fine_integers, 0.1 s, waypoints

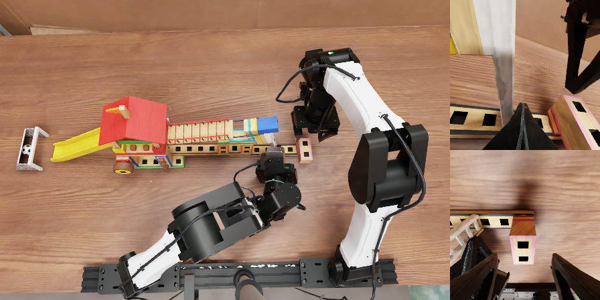R 336 -192 95, -25 0 -97, -1 -100 0, 55. L 318 -120 52, 96 -20 -20, -13 -94 32, 0. Camera 27 32 872, 34 0 -94, -2 -100 -1
33594,-19227,9460,31146,-102,-3924,5452,31811,-11993,5239,21933,1400,17349,0

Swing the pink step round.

33416,-19070,9328,31174,-181,-3956,5538,31811,-11993,5239,21861,1459,17413,0
